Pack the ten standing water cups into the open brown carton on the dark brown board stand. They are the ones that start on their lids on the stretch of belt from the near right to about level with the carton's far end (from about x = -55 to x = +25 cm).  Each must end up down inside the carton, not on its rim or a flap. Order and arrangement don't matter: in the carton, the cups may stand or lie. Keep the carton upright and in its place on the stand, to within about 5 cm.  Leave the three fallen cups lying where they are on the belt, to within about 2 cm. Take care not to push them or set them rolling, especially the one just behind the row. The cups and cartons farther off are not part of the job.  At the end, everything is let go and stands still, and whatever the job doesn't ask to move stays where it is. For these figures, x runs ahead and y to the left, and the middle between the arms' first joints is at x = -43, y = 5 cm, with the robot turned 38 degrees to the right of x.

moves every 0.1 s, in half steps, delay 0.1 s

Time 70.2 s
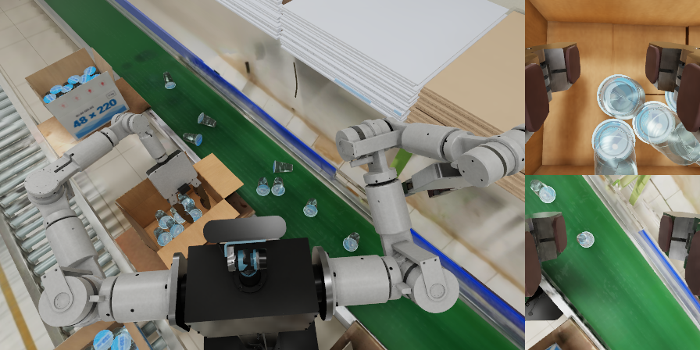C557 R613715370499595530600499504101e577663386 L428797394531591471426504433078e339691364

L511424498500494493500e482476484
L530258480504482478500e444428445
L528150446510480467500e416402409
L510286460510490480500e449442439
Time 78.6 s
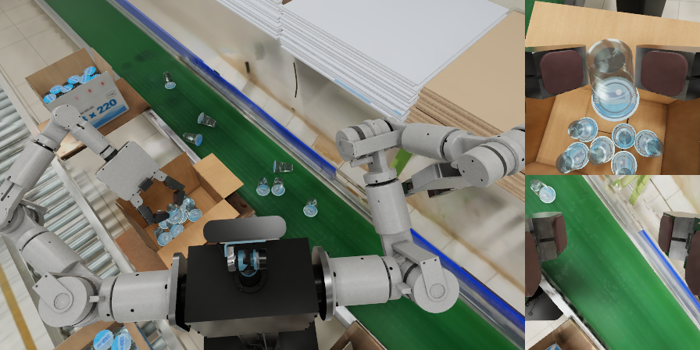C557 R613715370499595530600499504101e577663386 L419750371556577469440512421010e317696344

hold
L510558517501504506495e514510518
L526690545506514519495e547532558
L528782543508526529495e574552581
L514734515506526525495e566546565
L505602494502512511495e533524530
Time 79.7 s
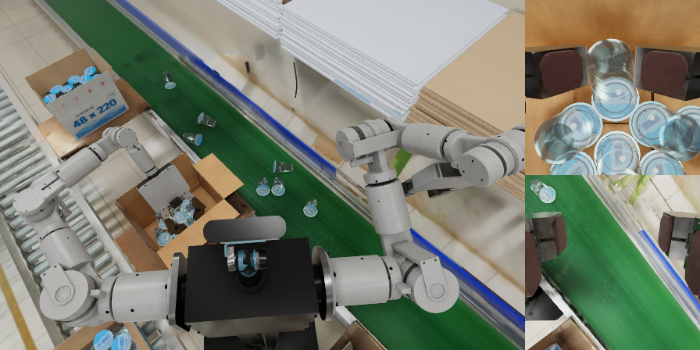C557 R613715370499595530600499504101e577663386 L424798378537587466426505433010e328704357

L500500500500500500540
L500498500500500500540
L500498500500500500531
L500500500500500500522
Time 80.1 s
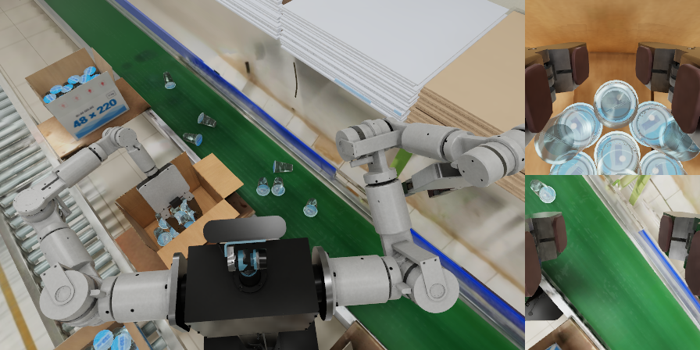C557 R613715370499595530600499504101e577663386 L424798378537587466426505433072e328704357

L500500500500500500506
hold
hold
hold
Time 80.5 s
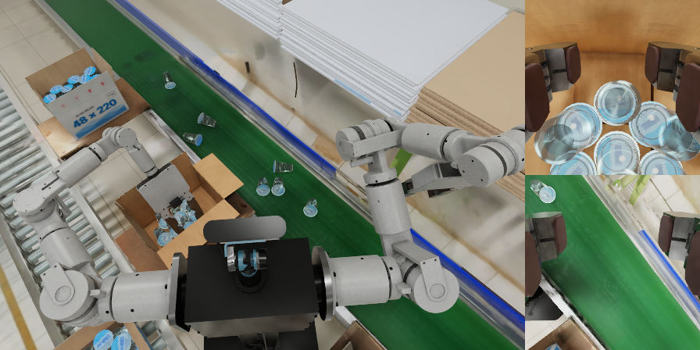C557 R613715370499595530600499504101e577663386 L424798378537587466426505433078e328704357

hold
hold
L503464512500498500500e507482508
L508370536500492500500e518440513
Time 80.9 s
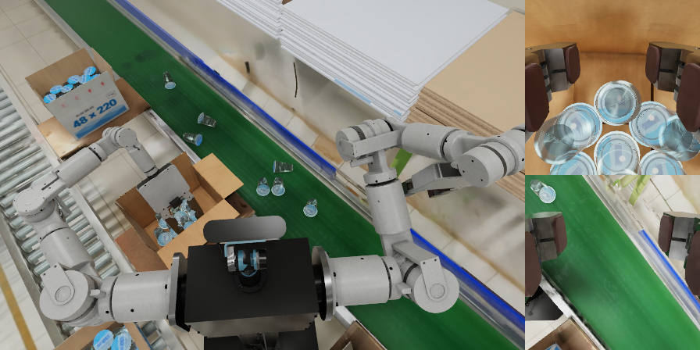C557 R613715370499595530600499504101e577663386 L424796378537587466426505433079e329701357

L512270547503486500500e526394512
L520222527507488498500e532368504
L514242498510492497500e530376493
L506330485507496498500e522418491
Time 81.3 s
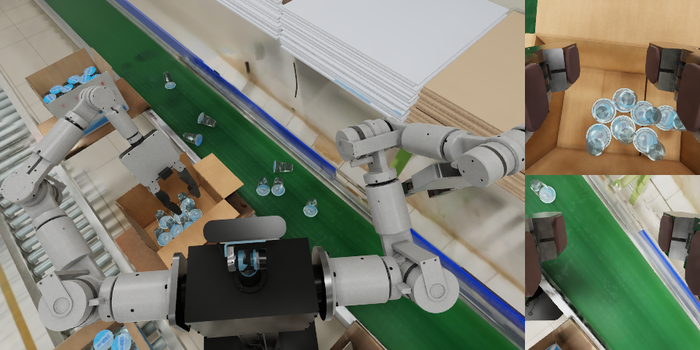C557 R613715370499595530600499504101e577663386 L426749384541587471433507426078e333683358

L503430492e511464496
L501488498
hold
hold
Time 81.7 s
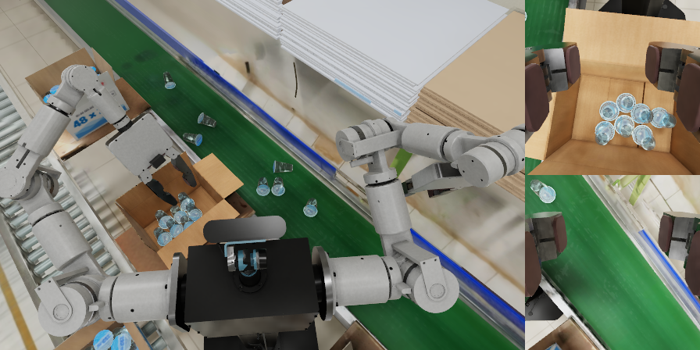C557 R613715370499595530600499504101e577663386 L427733382542587473433509426078e335674357

hold
hold
hold
hold
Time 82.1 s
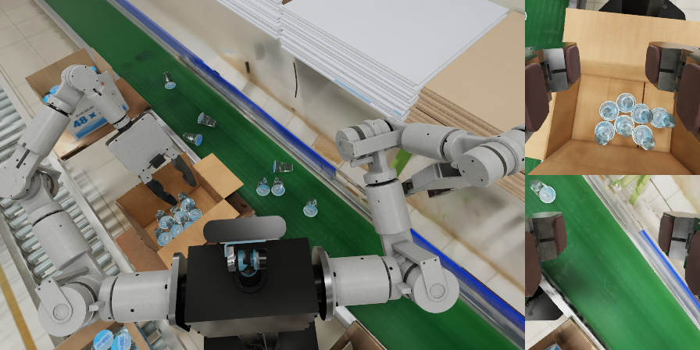C557 R613715370499595530600499504101e577663386 L427733382542587473433509426078e337673358

hold
L515504506499498502500e514494508
L558516523495488504500e539486522
L610536543488478506500e572476537
L647556561486468509500e602468547
L667580578488456513500e625466547
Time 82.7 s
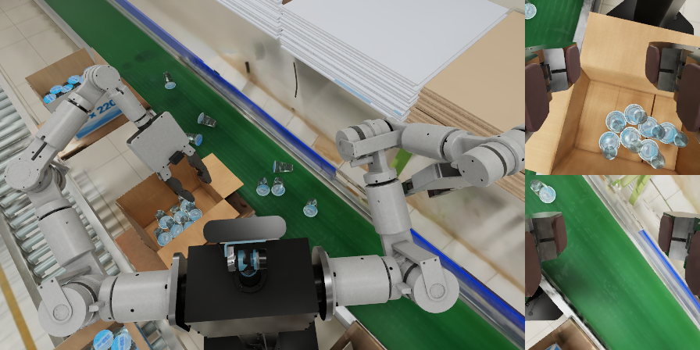C557 R613715370499595530600499504101e577663386 L444739389543586473444502417078e346671363

L673600593492450517500e643468540
L663616603496448519500e656474532
L645622614504446518500e657482521
L613612615511450516500e638490506
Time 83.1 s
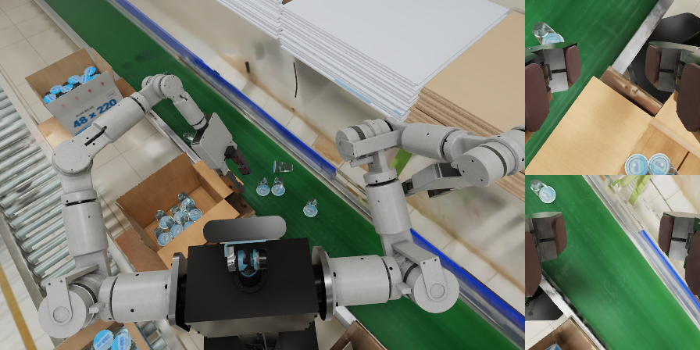C557 R613715370499595530600499504101e577663386 L480760411541590486481493402078e376665370

L586592605513456512500e624496498
L559568585513468510500e596502495
L530536550508484506500e558504496
L510512520503494502500e521502498
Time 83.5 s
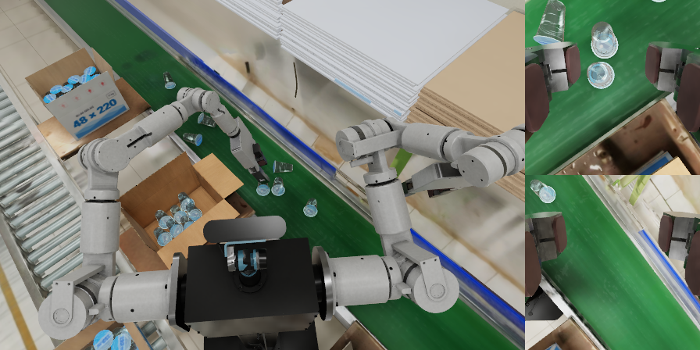C557 R613715370499595530600499504101e577663386 L497777432535593505510502400078e398664371

L502502504
hold
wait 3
L492538507498496503500e506522509
L478618519494490511500e524572525
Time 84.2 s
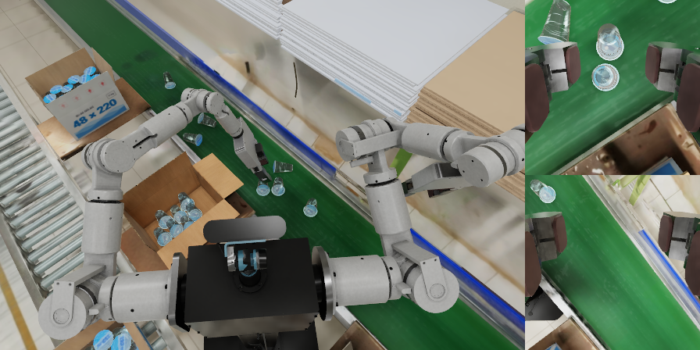C557 R613715370499595530600499504101e577663386 L498779434534594506512502401078e402666371

L470676517494486515500e536608529
L476646505494488511500e528588519
L492564497496496505500e515540506
L498512499
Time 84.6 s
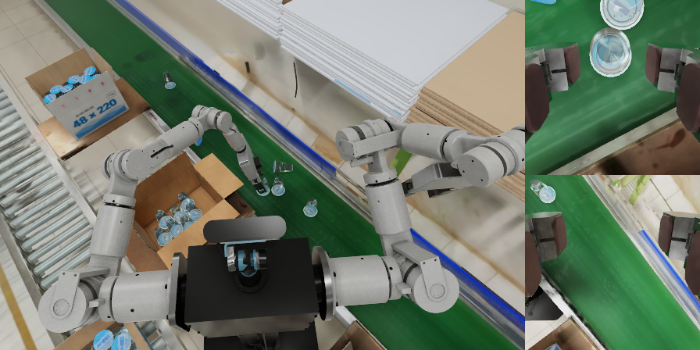C557 R613715370499595530600499504101e577663386 L492808436525597505520500402078e406681375

hold
hold
hold
L501500498500500500460
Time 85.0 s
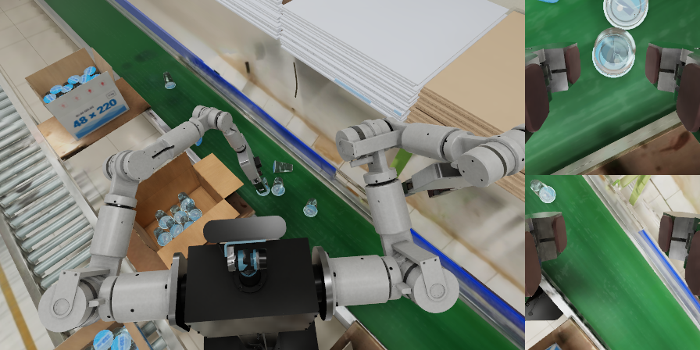C557 R613715370499595530600499504101e577663386 L492807437525597505521500402078e407682376

L500500500500500500460
L500498500500500500467
L500498500500500500472
L500500500500500500485
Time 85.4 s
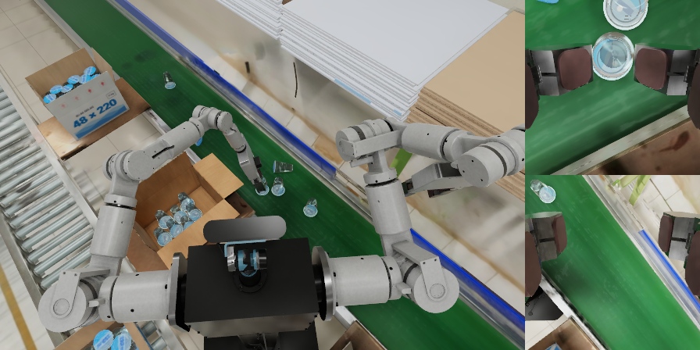C557 R613715370499595530600499504101e577663386 L492807437525597505521500402011e407682375

L500500500500500500495
L500500500500500500495
L500500500500500500495
L491460506e487480498
